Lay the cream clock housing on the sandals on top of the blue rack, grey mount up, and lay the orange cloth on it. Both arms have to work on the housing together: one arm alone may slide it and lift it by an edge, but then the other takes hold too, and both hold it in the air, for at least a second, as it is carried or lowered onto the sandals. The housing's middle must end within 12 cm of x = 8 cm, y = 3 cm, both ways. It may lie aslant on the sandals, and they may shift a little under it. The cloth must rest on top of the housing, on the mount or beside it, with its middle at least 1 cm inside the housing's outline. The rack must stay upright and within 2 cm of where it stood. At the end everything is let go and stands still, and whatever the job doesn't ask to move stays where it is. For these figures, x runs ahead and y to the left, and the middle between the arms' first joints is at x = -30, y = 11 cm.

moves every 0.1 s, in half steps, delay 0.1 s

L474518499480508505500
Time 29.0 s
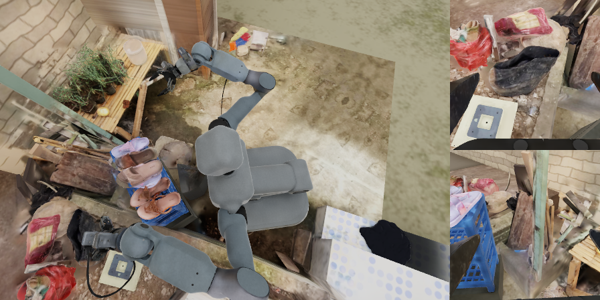C570 R409718408416528453450497587102e552733426 L371717237418557502502498600102e514676199

L448536498462518508500
L446554510456524506494
L447550512456526508494e455478526
L451542518458528508492e463472535
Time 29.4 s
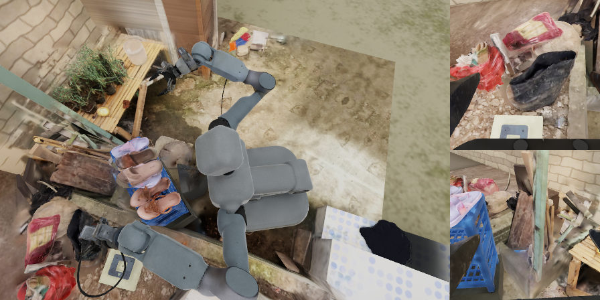C570 R409718408416528453450497587101e552733426 L360722238413549499516530594097e507674201

L458540508458526506495
L460536506456528506494
L460536508454530506500
L462538502454530504495
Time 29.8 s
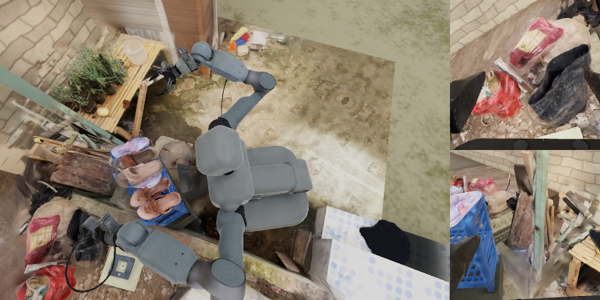C570 R409718408416528453450497587101e552733426 L351728240410544502531561573090e500671206

L464538497454530502500
L469540485452528500495
L471544479452528498500
L475546471452530496494
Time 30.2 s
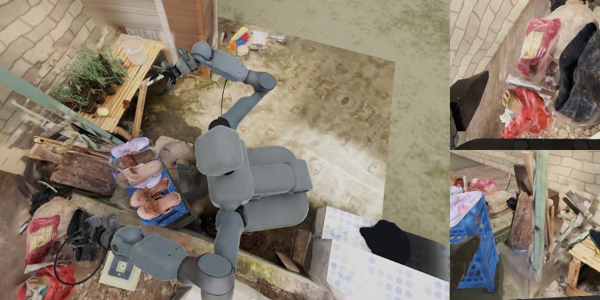C570 R409718408416528453450497587101e552733426 L344735240411544508544582538085e493669210

L477546465452528494500
L482544459450528494494
L484542459450530494500
L488538457452530496495
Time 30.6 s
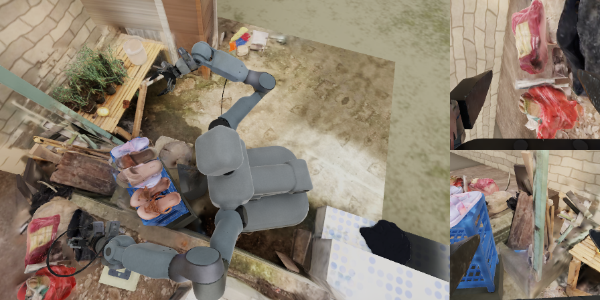C570 R409718408416528453450497587101e552733426 L340744234415551511551586495079e487667215

L490536462452530496500
L493532466454532494495
L495528468456532494500
L497524464456532496495
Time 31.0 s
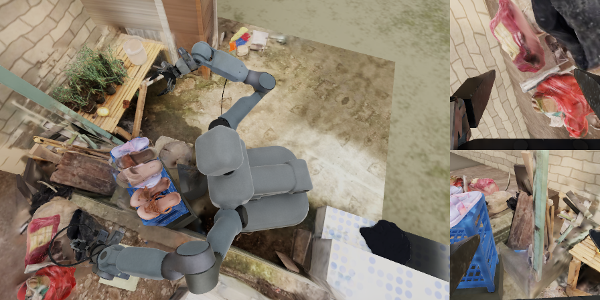C570 R409718408416528453450497587101e552733426 L340751228419558513547576454074e482667220

L501528466454532494500
L506530462454532492500
L506530462454532490500
L508534450454532488500
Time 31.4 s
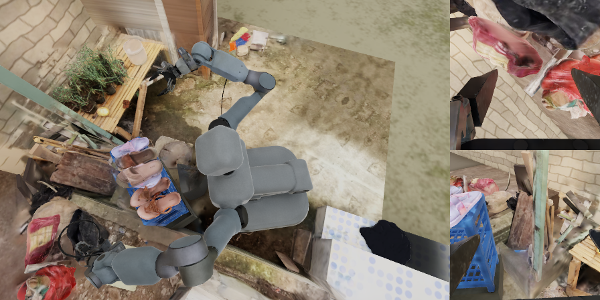C570 R409718408416528453450497587101e552733426 L341758222426566511534552422071e477667224

L508536446454532488500
L509542432455532484500
L511546428455532482500e468520491
L507550416459528480500e463526485
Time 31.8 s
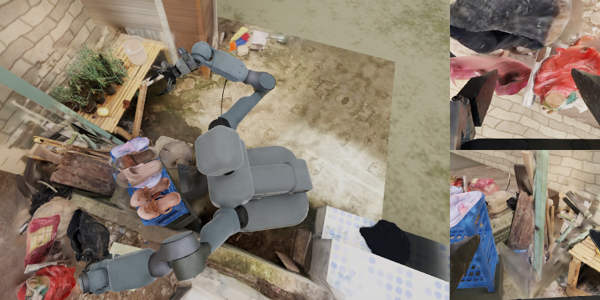C570 R409718408416528453450497587101e552733426 L344767209436577504515517403071e471669225

L507554412463528479500
L508568400465526473500
L510580390467524471500
L512590392473520469500
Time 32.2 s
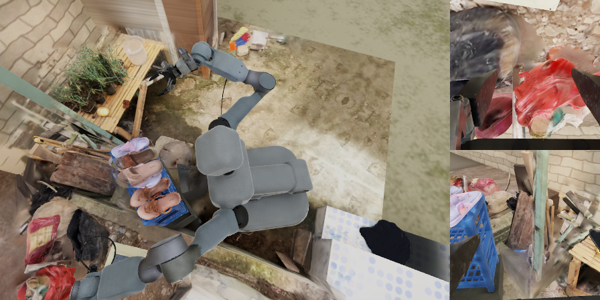C570 R409718408416528453450497587101e552733426 L347781190452587494495490401071e461677223

L516596397479516469500
L522600403485514469500
L528600409487512469500e424592497
L516558445493506482500e452558506
